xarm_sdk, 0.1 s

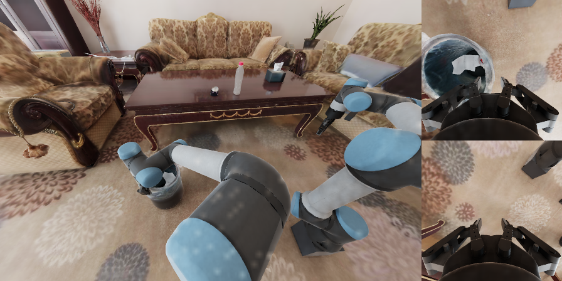R 460 -360 472, 0 -1 -100, -58 82 -1, 51. L 195 645 312, 1 0 -100, -100 9 -1, 50. Camera -164 346 972, 74 -3 -68, -3 -100 1
right.set_servo_cartesian([460.3, -359.9, 472.5, -179.6, 0.0, -144.9])
right.set_gripper_position(509)
left.set_servo_cartesian([194.7, 645.0, 311.7, -179.5, 0.2, -95.0])
left.set_gripper_position(502)

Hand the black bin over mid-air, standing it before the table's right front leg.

right.set_servo_cartesian([460.3, -360.0, 472.3, -179.6, -0.1, -144.9])
right.set_gripper_position(508)
left.set_servo_cartesian([194.0, 645.4, 266.4, -179.7, 0.1, -95.0])
left.set_gripper_position(503)
